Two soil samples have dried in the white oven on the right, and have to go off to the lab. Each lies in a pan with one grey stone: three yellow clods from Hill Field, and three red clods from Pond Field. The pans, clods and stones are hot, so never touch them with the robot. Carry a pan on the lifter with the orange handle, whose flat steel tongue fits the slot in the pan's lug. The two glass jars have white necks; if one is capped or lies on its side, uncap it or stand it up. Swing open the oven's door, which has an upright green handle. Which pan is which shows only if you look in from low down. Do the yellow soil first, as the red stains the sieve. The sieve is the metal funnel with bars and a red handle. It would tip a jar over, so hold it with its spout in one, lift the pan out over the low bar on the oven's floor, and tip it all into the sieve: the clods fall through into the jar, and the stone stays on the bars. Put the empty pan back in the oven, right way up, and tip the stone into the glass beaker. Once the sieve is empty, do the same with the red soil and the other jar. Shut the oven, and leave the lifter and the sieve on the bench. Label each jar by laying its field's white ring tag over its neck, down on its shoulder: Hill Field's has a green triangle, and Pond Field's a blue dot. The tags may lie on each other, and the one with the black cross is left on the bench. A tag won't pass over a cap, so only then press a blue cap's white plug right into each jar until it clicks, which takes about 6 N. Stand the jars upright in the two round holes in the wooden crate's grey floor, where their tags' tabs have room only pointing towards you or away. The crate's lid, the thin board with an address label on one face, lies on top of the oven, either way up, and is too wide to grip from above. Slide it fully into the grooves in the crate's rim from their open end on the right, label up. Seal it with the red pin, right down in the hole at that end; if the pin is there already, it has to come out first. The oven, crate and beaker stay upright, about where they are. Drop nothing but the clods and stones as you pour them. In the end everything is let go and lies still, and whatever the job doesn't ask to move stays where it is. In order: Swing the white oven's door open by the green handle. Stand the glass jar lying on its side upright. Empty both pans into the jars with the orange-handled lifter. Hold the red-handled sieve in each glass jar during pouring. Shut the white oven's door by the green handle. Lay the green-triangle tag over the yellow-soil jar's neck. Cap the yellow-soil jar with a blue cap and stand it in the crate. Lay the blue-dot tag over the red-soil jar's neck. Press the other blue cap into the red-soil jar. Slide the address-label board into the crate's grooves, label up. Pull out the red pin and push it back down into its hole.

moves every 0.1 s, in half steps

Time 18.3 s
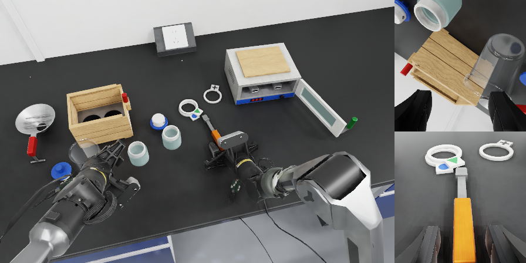C555 R514689375461543582589495545037 L442655342484570570435546439046

L440454454514460444500
L441458460516460444500
L443460469520460445500
L446462476523460444500
L446468484525458444500
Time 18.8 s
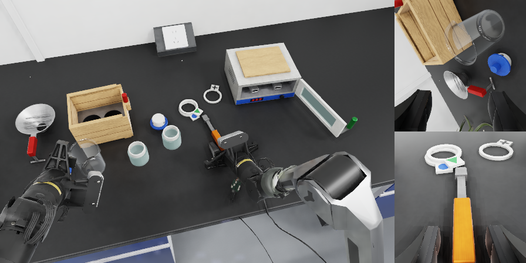C555 R514689375461543581589495545037 L425645329484569571479568430046

L446470492525458444500
L444470504527458444500
L442470512529458445500
L440480522529456445500
L438488529529456445500
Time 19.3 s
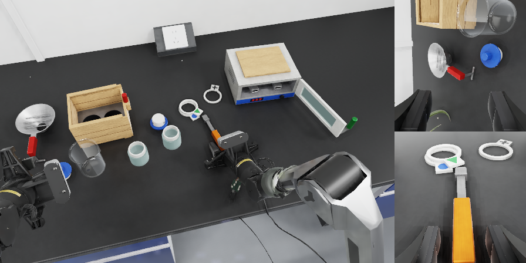C555 R514689375461543581589495545037 L414644324486568572523573436046

L436492539530454445500
L432498549530452445500
L426510559529450445500
L422516565529450443500
L421526573527448442500
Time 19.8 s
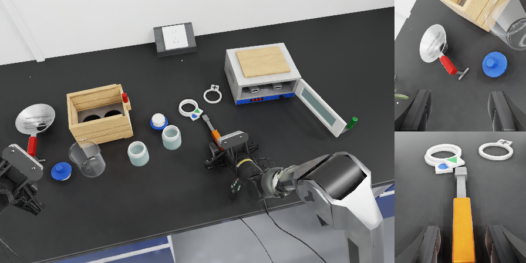C555 R514689375461543581589495545037 L405649326490566574567560456046

L418534576525448444500
L419546580521446443500
L418558584519446443500
L423568590519446443500
L426576592516446444500
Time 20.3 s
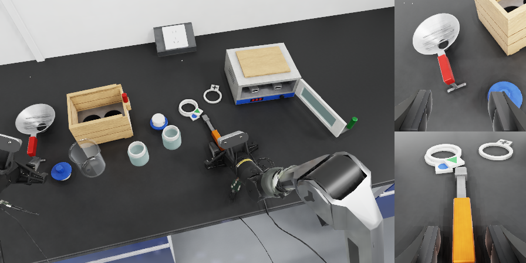C555 R514689375461543581589495545037 L395663342495563578596524487046

L434574586515450450500
L440570577512454454500
L451558557510462465500
L458548540506470475500
L469526522503480486500
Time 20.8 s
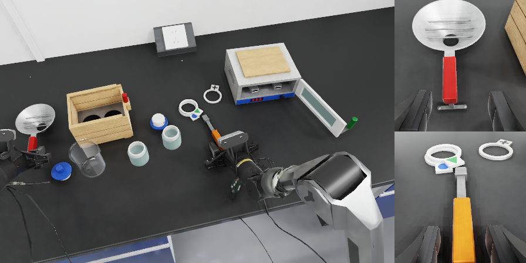C555 R514689375461543581589495545037 L390678354494561579600498509046

L477508511503486495500
L480498506505488497500
L483496504505488497500
L483496504502490498500
L483498502502490500500
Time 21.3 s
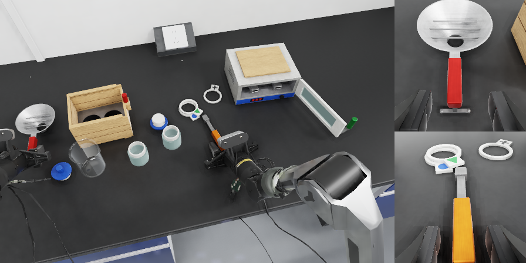C555 R514689375461543581589495545037 L388678355492560579599497512046

L487498501502492500500
L492500500
hold
hold
hold
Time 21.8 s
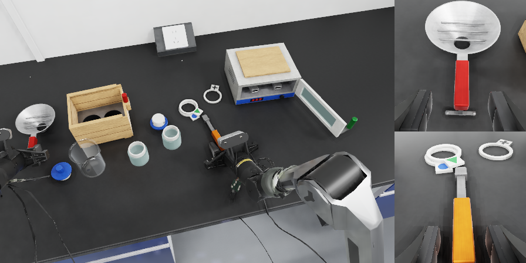C555 R514689375461543581589495545037 L387678355489560580599497515046

hold
R500500500500498500470 L504516519
R500500500500498500469 L506532536
R500500500500500500484 L504540546
R500500500500500500491 L505538550
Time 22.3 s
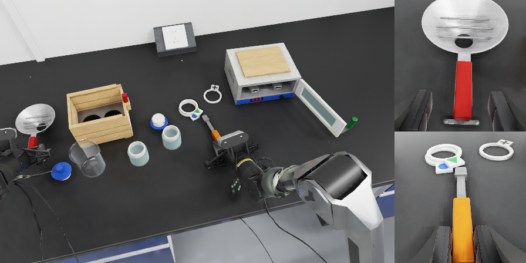C555 R515689375461543581589494546017 L386684360489560579599497517046

R500500500500500500491 L503526542
R500500500500500500491 L499514534
R502464500502502502490 L500502520
R504428501501504504490 L503492513
R536416506503506503490 L507488508
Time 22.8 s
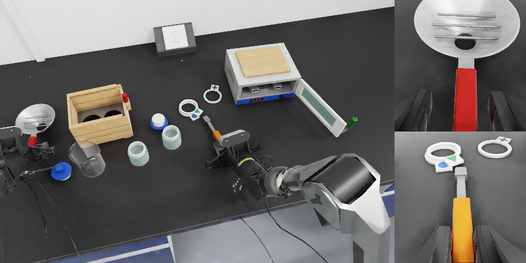C555 R516686374462546580589496545017 L385689364488561579599497517046

R563410514508508502490 L507488506
R605434523512514503490 L507488506
R629456526512516503490 L509488506
R641472529512518503490 L507490504
R641472531514520503490 L507492504
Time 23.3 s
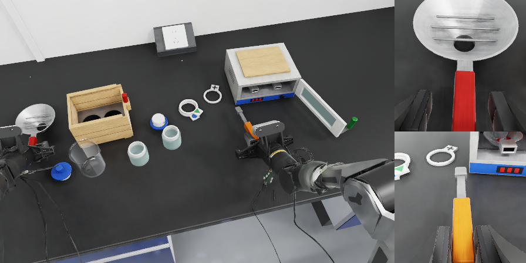C555 R541680377472547584594495534017 L385689365489561579599497516046

R638470532514520503490 L505492503
R636470532515518505490 L504492501
R619474536513516505490 L504492501
R602478541514512503490 L502494500
R557486547512506503490 L502494500
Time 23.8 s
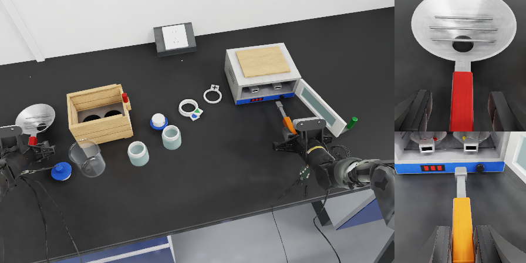C555 R568680382483547587598495521017 L385689365489560579599497516046

R521490556510502502490 L502494500
R500486545510500502490 L502496500
R495482532510500502490
R493482521508500502490
R494482519508500502490
